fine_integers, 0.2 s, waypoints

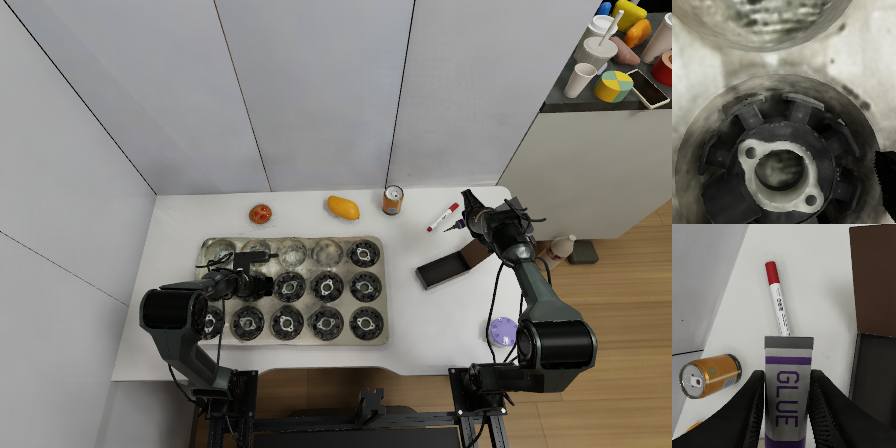R 380 -322 232, 54 -8 -84, -78 -40 -47, 24. L 282 292 27, 27 -1 -96, -2 -100 0, 100. Camera -111 17 1082, 50 2 -87, -1 -100 -3
37974,-32248,23239,-23186,15546,-7528,2355,28219,29231,2714,31086,-340,4242,9980

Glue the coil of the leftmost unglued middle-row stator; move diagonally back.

37988,-32264,23289,-23156,15495,-7648,1016,28554,29159,2329,30995,-273,4399,6882
